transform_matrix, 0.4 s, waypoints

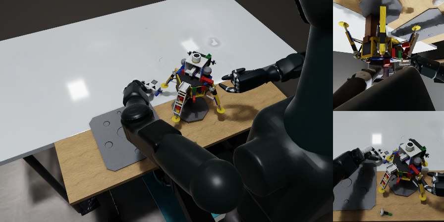R 375 -90 230, 69 55 -48, -62 79 1, 25, tips -30 59 214, -22 100 207, -28 67 143, -46 80 131, -69 89 130. L 639 85 27, 30 -65 -69, 88 48 -7, 31, tips 7 67 219, 1 118 214, 16 73 153, 34 84 140, 58 94 142. Camera -140 383 901, 56 -28 -78, -45 -89 0
right matrix: -0.382 -0.618 0.687 0.375 -0.286 0.786 0.548 -0.090 -0.879 0.013 -0.477 0.230; gripper: 0.025; thumb: -0.030 0.059 0.214; index: -0.022 0.100 0.207; middle: -0.028 0.067 0.143; ring: -0.046 0.080 0.131; little: -0.069 0.089 0.130
left matrix: -0.377 0.876 0.301 0.639 0.586 0.477 -0.655 0.085 -0.717 -0.071 -0.693 0.027; gripper: 0.031; thumb: 0.007 0.067 0.219; index: 0.001 0.118 0.214; middle: 0.016 0.073 0.153; ring: 0.034 0.084 0.140; little: 0.058 0.094 0.142

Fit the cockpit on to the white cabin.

right gripper: 0.032; index: -0.022 0.099 0.207
left matrix: -0.368 0.883 0.291 0.638 0.592 0.464 -0.659 0.085 -0.717 -0.070 -0.694 0.026; gripper: 0.000; thumb: 0.009 0.076 0.217; index: 0.002 0.112 0.213
